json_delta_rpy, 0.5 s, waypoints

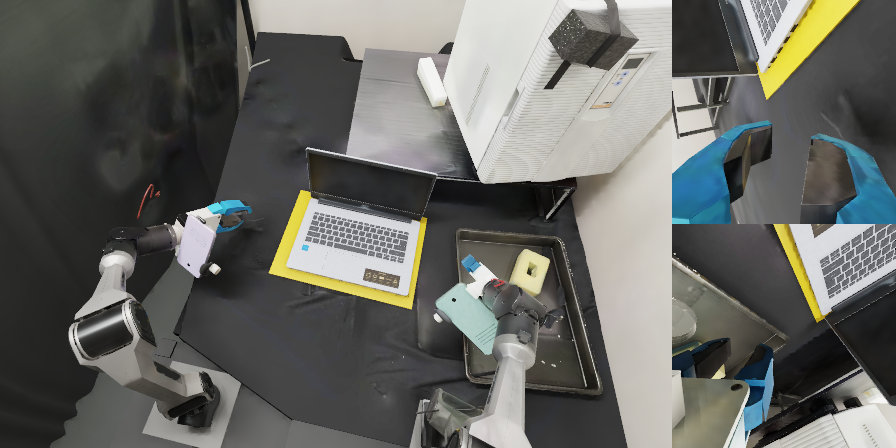R 320 -341 122, 61 1 -79, 49 78 39, 35. L 448 240 90, 59 -60 -54, -38 38 -84, 28. Camera -111 -40 969, 53 3 -85, 8 -100 1

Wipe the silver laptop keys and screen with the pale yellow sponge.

{"right": {"position": {"x": 5.7, "y": -116.0, "z": -7.3}, "rotation": {"roll": -17.1, "pitch": 3.8, "yaw": 3.7}, "grip": 0.25}, "left": {"position": {"x": 0.0, "y": 0.2, "z": 0.0}, "rotation": {"roll": 0.0, "pitch": 0.0, "yaw": 0.1}}}
